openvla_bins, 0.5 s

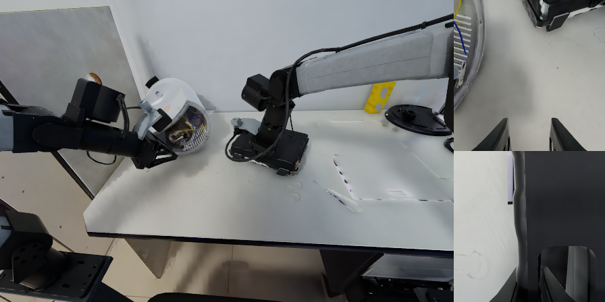R 97 17 549, -15 67 73, 49 -59 64, 14. L -150 5 478, 64 19 75, 61 47 -64, 30. Camera 413, -6 -77 -64

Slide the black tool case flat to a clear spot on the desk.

90 147 109 130 160 153 0 128 128 128 128 128 128 78
